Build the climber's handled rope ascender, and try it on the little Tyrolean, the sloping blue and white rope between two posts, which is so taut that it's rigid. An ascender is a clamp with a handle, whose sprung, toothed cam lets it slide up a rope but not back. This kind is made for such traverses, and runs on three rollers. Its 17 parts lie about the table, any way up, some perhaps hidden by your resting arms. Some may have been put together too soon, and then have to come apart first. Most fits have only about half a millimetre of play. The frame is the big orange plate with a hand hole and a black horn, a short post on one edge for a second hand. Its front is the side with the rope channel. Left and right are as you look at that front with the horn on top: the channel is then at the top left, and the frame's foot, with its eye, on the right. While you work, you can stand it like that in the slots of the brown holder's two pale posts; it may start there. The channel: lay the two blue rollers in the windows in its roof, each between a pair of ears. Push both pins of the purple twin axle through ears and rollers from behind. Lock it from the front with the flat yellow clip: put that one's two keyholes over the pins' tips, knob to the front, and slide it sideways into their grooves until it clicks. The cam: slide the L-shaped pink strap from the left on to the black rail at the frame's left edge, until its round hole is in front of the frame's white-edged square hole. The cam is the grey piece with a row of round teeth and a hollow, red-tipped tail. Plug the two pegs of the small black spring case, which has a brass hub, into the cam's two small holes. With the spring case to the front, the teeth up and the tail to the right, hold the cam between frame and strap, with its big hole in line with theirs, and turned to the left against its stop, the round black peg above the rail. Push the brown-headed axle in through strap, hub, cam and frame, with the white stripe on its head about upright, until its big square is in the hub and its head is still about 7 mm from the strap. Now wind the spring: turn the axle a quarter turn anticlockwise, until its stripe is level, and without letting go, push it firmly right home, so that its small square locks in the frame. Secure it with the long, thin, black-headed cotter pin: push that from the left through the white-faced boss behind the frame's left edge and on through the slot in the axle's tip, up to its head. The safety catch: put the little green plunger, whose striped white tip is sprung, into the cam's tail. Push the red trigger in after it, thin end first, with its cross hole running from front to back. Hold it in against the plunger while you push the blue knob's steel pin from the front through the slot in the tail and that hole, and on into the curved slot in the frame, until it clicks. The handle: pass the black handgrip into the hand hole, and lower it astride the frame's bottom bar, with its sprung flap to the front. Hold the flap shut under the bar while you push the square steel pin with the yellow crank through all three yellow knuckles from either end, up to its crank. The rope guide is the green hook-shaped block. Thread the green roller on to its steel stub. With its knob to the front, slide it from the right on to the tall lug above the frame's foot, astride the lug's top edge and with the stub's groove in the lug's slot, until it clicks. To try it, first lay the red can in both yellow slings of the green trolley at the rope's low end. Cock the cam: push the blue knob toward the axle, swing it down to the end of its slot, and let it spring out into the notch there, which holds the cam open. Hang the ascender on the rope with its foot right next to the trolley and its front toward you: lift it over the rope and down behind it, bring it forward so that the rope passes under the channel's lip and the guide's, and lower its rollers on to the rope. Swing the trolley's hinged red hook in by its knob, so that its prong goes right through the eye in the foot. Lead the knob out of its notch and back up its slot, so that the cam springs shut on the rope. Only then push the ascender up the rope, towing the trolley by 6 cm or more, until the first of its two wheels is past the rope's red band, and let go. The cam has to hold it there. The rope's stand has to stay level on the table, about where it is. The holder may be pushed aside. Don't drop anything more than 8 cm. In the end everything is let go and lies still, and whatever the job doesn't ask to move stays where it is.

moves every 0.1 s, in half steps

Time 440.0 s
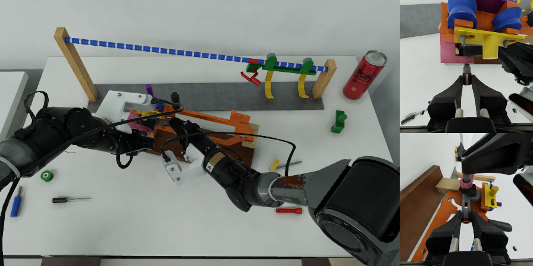C560 R482646340435516575481402504018 L462648330527591532595481474018

L503494519
L504494520
L503496523
L504498525
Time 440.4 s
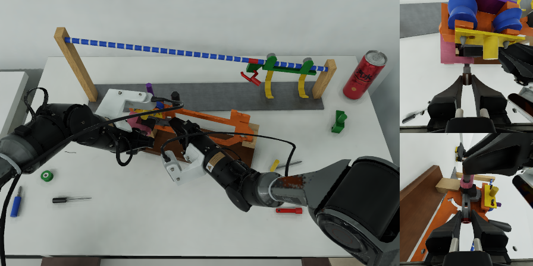C560 R482645340435516575481402504018 L462648330527591531595481475018

L503498523
L503498523
L503498523
L503498523
L503498523
L503498523
L505498522
L503498523
L503498523
L503498523
L503498523
L505498522
L505498522
L503504514
L500508504503498501490
L500508504
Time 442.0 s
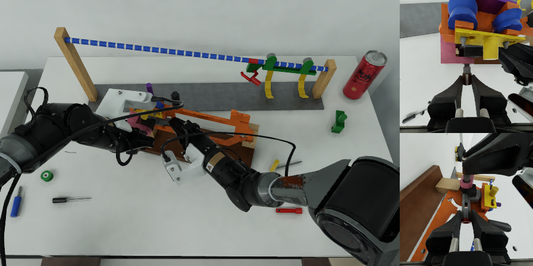C560 R482645340435516575481402504018 L462648330527591531595481475018

L501504502
L499500498504498498490
hold
R502498499
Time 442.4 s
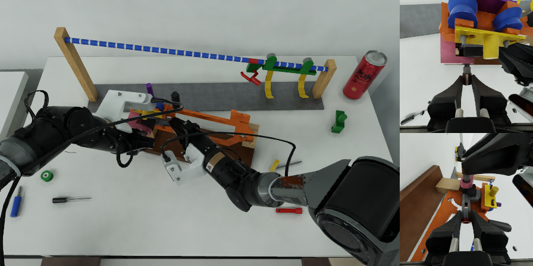C560 R482645340435516575481402504018 L462648330527591532595481475018

L499500503
L498498505
L499498507
L500496509
L501496511
L500496513
L502494517
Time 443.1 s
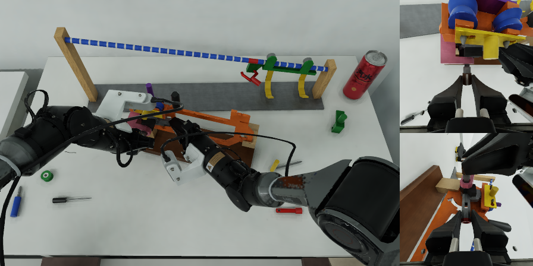C560 R482645340435516575481402504018 L462648330527591532595480475018

L503494519
L504496520
L502498517
L500498513
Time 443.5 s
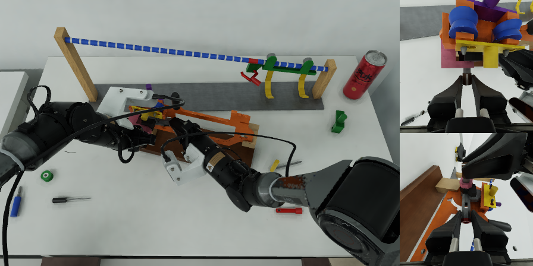C560 R483645340435516575481402504018 L462648332527591532595480475018

L501498511
L500498509
L500498509
L500498509
L499498507
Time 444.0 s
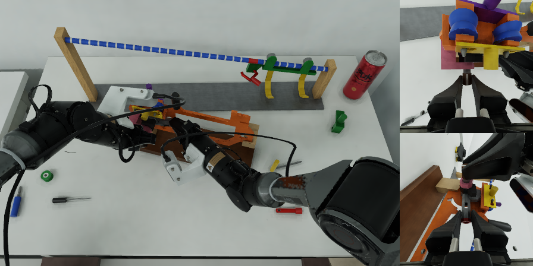C560 R483645340435516575481402504018 L462648332527591532595480475018

L498498505
L500498504
L500498504
L500498504
L500498504
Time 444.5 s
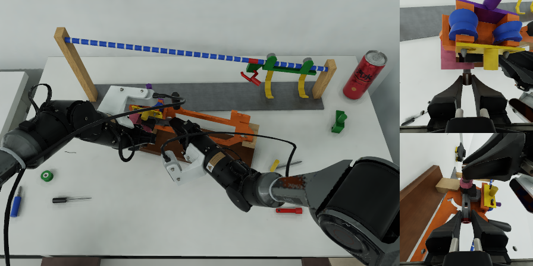C560 R483645340435516575481402504018 L462648332527591532595480475018

L500498504
hold
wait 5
R498500501501500502514
R498500501501500502513
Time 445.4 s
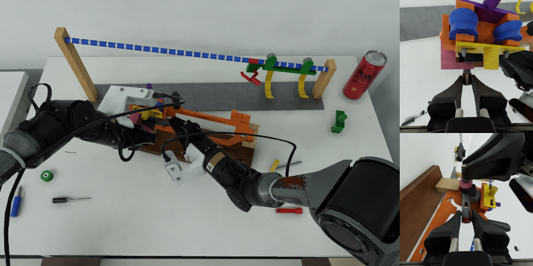C560 R483645340435515575481402504025 L462648332527591531595480475018

R500500500500500500510
R500506500
R500508500
R500508500
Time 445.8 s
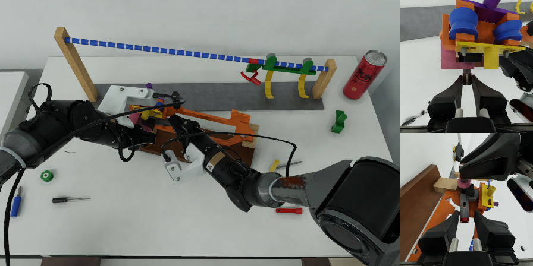C560 R482644340435514575482402503030 L462648332527591531595480475018

R513512482
R525514466
R533520460493500495500
R530520462488502490500
